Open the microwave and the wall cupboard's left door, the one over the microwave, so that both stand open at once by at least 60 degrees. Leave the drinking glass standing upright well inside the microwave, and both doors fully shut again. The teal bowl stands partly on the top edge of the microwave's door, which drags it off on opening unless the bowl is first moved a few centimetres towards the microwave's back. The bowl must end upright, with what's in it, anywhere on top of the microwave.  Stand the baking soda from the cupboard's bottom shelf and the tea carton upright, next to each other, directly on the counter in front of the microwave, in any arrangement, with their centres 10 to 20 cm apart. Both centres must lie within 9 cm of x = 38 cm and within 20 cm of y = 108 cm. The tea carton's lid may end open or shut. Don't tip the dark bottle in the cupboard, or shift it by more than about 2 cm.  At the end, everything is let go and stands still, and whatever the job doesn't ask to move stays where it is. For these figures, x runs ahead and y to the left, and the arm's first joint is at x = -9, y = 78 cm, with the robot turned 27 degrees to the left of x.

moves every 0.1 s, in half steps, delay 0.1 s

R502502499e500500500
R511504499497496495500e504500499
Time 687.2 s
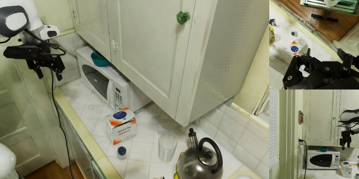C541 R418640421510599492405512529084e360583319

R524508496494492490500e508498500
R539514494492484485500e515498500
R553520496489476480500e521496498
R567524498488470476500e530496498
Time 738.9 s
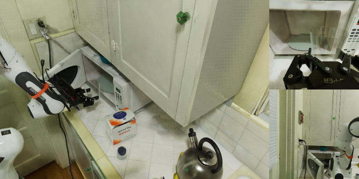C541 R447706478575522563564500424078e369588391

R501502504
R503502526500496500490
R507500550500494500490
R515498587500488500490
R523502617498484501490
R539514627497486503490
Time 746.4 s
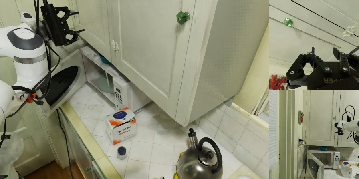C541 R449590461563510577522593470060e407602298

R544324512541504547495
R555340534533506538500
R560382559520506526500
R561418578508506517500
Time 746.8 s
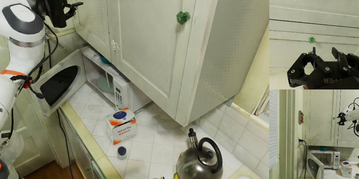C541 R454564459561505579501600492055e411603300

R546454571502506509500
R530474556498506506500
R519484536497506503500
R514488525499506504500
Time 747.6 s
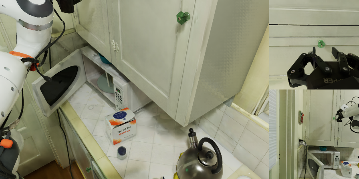C541 R461556466562506578496600495055e414597309

R504500509
hold
hold
R500500494
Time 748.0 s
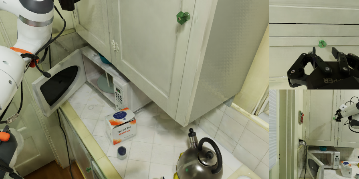C541 R461556469563507578496600494055e413595311

R500502494
R500502494
R500502494
R500502494
R500502494
R497502495
R497504497
R496504499
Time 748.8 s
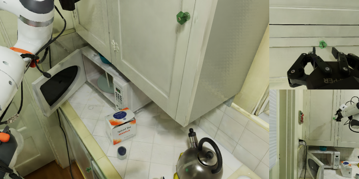C541 R462555468563507578495600495055e413595311

R496506499
R496506499
R496504499
hold
hold
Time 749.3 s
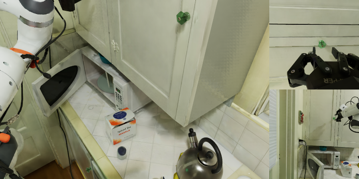C541 R461556468562507578495600495055e413596311

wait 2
R514500510
R527502522
R537504531
R542500541
R538492548
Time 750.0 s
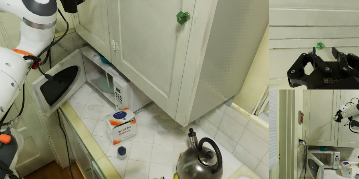C541 R464558468562508578494600494055e414596312

R535486553
R524482546
R517480536502502494500
R511480528502502494500
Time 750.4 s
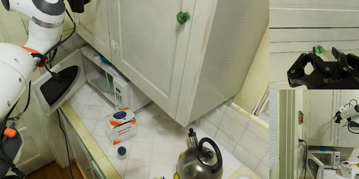C541 R468559472562509578494600494055e415594315

R508480523
R507482521503502497460
R507482519503502497460
R505486518503502497460
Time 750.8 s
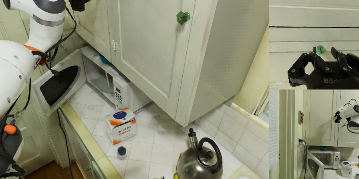C541 R468558473563508578495600494046e415594316

R504490514501500498460
R502498507500500500467
R502498507500500500467
R502498507500500500467
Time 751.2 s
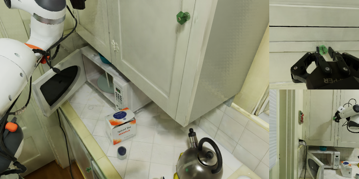C541 R468557474563507577496600494033e415593317

R502498507
R502498507
R502498507
R502498507
R484498498500502500490
R465498486500506500490
R428498467500510500490
R394498449500514500490
R361500440500516500490
R339500438501514498490
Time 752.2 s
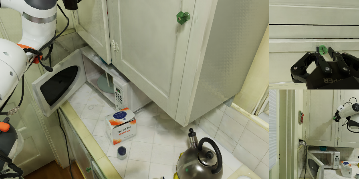C541 R463557471568507573495600495033e411593315

R325500444501512498490
R318500451501510498490
R315500463499510498490
R316502473499510498490
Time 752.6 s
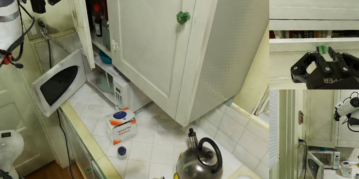C541 R443557463575508566494600496033e404592309

R319502486499510498490
R326502497497510495490
R336502508497514495490
R344504516497516495490
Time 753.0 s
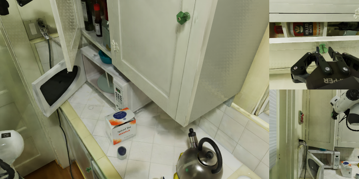C541 R418556460578507562493600497033e397589310

R351504527495518496490
R356504532494520498490
R361506542494522500490
R366506548494524500490
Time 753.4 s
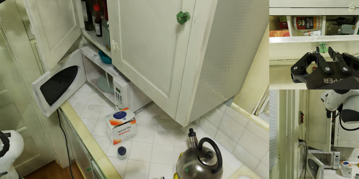C541 R394556463582505557495600499033e389583320

R370506557492524500490
R374506562491524502490
R379508568491524502490
R386508574493524504490
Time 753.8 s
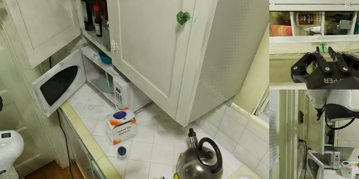C541 R374556471587504550496600500033e378577337

R404508567493522504490
R423508559493520504490
R454508539493516504490
R480508519491512504490
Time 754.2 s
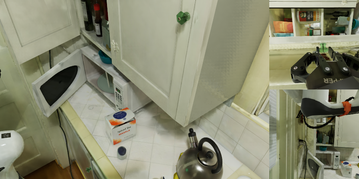C541 R358556481590504543496600501033e367576357

R499508504491510504522
R510508494491508504522
R515508490489508501522
R516508488489508501521
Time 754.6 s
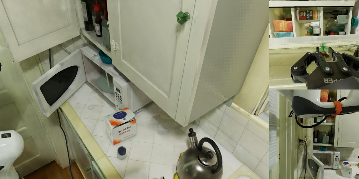C541 R355556484591504542495600501037e364578363

R515506483489506501513
R510504480493506502500
R505502481496504501500
R502500484
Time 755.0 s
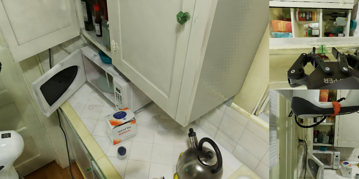C541 R357557484592506539494600498055e364578364

R501500490
R502500494
R504498495
R503498497
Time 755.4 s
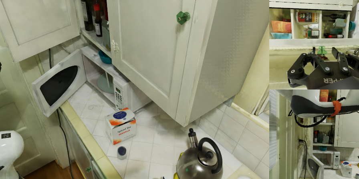C541 R357557483592507538494600497055e364578364

R501500496
hold
hold
hold
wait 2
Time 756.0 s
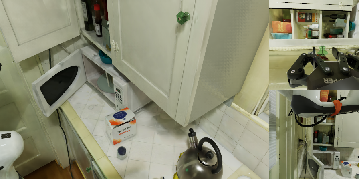C541 R357557482592507538494600497055e364578363

hold
hold
hold
hold
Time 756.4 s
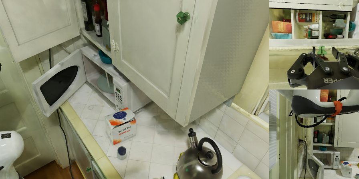C541 R357557482592506538494600497055e364578363

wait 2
R477504492
R454510479
R418530458496500501500
R392550441492500500500
R407604447473500494490
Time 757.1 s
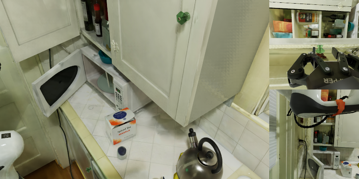C541 R351559478592506539495600495055e363578363

R437648459455498489490
R474680474440498483485
R498688479431498479491
R508688477427496477485
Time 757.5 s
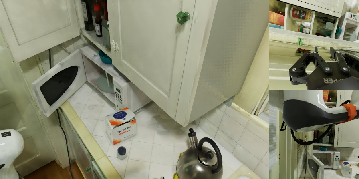C541 R341581472591512539499596473040e361578362

R508686477427494477491
R507684481427492479486
R504684485424490481492
R499686487424490481486
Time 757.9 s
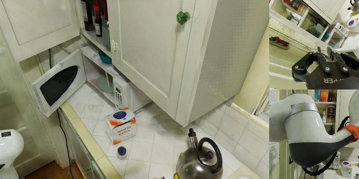C541 R343611468593516534509579439022e361578363

R496688491424490481492
R497690495428490484487
R498692499430490484493
R506692508435494488490
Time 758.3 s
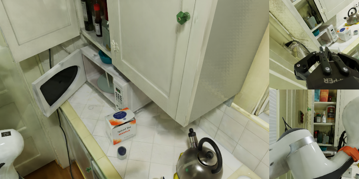C541 R345640465593520530517549415008e359580368

R511692513441496490495
R518690524448498492500
R522690531454500493500
R531688536460502495500
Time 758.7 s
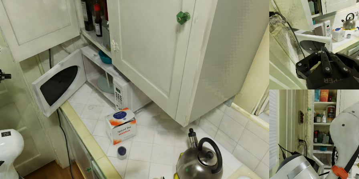C541 R350669465594523525521521404000e354585380

R537686539464504496500
R559646525471500498499
R575608513480496498499
R587556500488490499499
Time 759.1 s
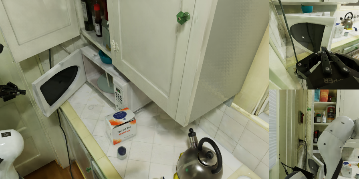C541 R359695466595525518518503402000e351592392

R596520485496484501499
R604498471499478502499
R613486461503476503499
R628482453503474503499
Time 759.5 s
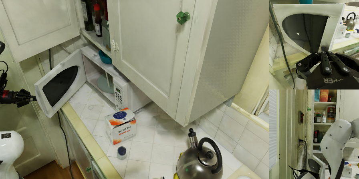C541 R374702463595525520521498402000e356591391

R636482451505472504499
R642482455505472504499
R644484462505472504499
R642484474503472505499
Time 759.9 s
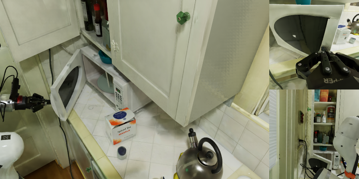C541 R396702455592524530532498405000e365583381

R642486484503472505499
R642486498503472505499
R641486509505474505499
R641486523505474505499
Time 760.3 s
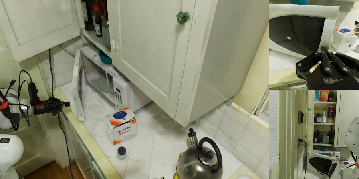C541 R420702451588525541543497410000e374579371

R640486535503474503499
R631488545503476503499
R622488553503478503499
R605490563504480501499
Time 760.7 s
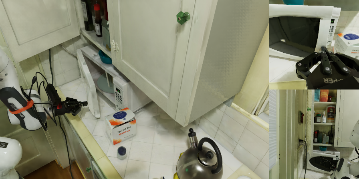C541 R442701453582526551553499415000e381578367

R595490568502482501499
R580498570502484501499
R570502569500486500499
R564506568500486500499
